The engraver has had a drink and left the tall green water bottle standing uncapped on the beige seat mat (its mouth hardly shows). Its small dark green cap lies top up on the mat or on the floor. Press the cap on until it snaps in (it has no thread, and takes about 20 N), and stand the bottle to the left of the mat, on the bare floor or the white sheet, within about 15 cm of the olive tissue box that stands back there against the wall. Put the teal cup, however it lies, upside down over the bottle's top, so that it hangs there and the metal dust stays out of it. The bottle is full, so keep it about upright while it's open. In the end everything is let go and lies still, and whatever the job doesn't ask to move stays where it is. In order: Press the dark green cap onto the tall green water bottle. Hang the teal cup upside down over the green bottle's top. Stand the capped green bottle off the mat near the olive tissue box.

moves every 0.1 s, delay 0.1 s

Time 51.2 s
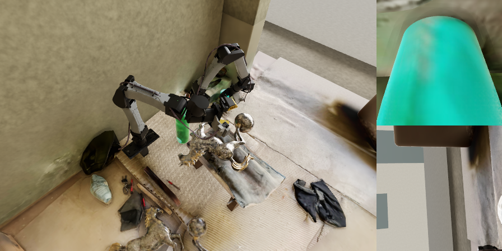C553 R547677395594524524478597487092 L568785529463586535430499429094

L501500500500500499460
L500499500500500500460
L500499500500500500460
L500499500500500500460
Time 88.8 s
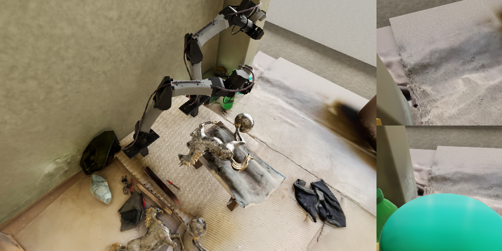C553 R575691468555529578581503441063 L598666538573557537545501411069

R498500503 L505499505
R498500503 L503500504
R498501503 L501500503
R498500503
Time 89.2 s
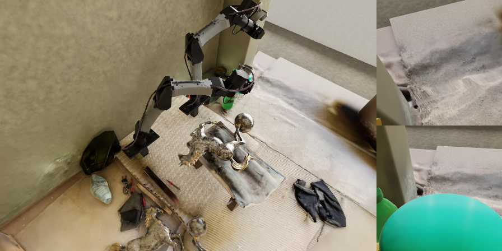C553 R575691468555529578581502442063 L599666539573557537545501411069

R499501503
R499500503
R499500502
R499501502
R499501502
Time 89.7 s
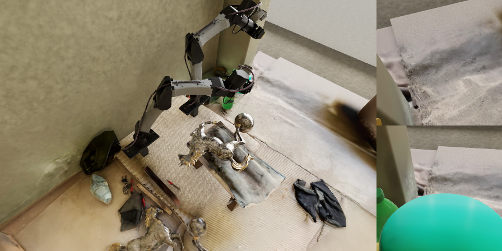C553 R575691468555529578581502442063 L599666539573557538546500411069

R499501502
R499501502
R499501510501498499490
R499501517502497499490
R499503529503496499490
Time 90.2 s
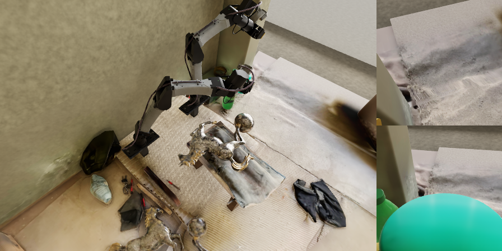C553 R575690469555528579582501443063 L599666539573557538546500411069

R499506537505496499490
R500507542506496500490
R500509542506497502490
R501512535505499504490
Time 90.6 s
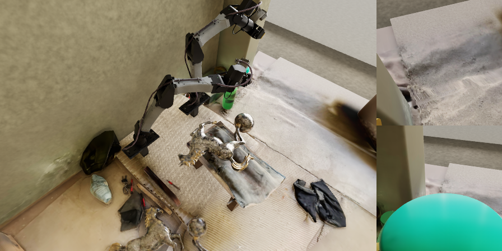C553 R574689482550521584586497449063 L599666539573557538546500411069

R504510534505500503490
R505504535506500501490
R505501532506500500490
R503502535504501501490
